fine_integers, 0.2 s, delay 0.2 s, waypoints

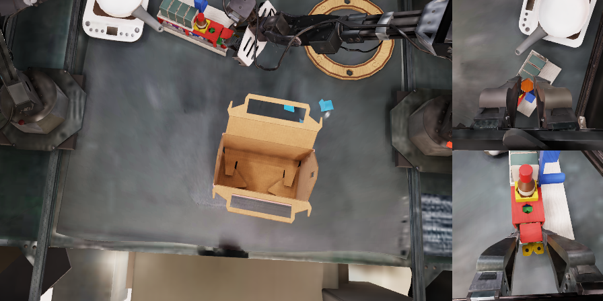R 199 34 63, 28 68 -68, 91 -41 -3, 27. L 245 156 198, -9 23 -97, 98 18 -5, 15. Camera -259 20 928, 20 0 -98, 6 -100 1
19919,3397,6296,-21246,-13577,-8998,2690,24465,15566,19751,-18740,-22318,-1768,1508

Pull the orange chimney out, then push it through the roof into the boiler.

20163,3932,6255,-21264,-13560,-9022,0,24438,15489,19725,-18795,-22337,-1747,0
